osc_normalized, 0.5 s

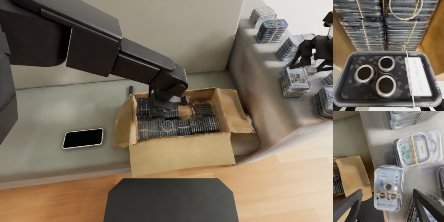R 564 -407 323, 29 -3 -96, -12 -99 0, 79. L 510 80 170, -3 51 -86, -100 -8 -1, 84. Base. Camera 216 24 644, 51 0 -86, 0 -100 0

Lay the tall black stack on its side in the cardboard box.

[0.050, -0.011, -0.075, 0.005, -0.014, -0.072, -0.60, 0.023, 0.011, -0.139, -0.017, -0.010, 0.019, 0.13, 0.000, 0.000, 0.000]
